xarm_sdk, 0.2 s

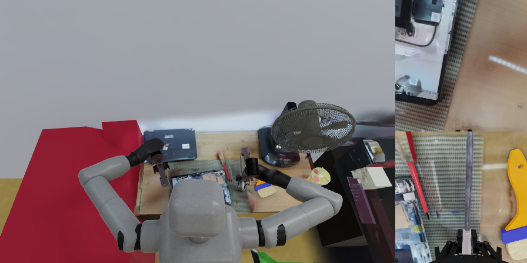R 332 -248 57, 14 0 -99, -1 -100 0, 14. L 419 210 24, 0 0 -100, -34 94 0, 12. Camera -131 5 1293, 54 -1 -84, -2 -100 -1
right.set_servo_cartesian([332.5, -248.3, 56.6, -180.0, -8.0, -0.7])
right.set_gripper_position(164)
left.set_servo_cartesian([419.2, 209.6, 24.0, 179.8, 0.2, -160.3])
left.set_gripper_position(142)

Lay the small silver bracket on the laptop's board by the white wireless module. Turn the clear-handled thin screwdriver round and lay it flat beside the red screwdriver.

right.set_servo_cartesian([333.5, -247.7, 52.4, -180.1, -8.1, -0.6])
right.set_gripper_position(0)
left.set_servo_cartesian([416.2, 206.8, 33.9, 180.0, 0.2, -159.6])
left.set_gripper_position(0)
